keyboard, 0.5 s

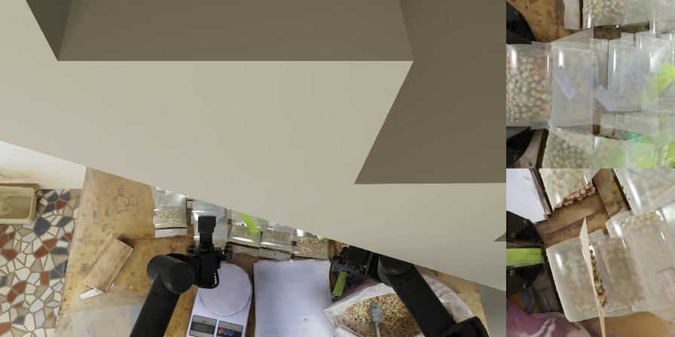R 302 1342 370, 1 100 4, 91 0 -42, 25. L -102 1354 451, 1 86 50, 100 0 -1, 90. Camera 1359, 2 88 48, 100 -2 0

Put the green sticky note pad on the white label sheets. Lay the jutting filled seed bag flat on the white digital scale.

R> a14 r26 q1 x25 L> d1 r45 s4 e1 x41
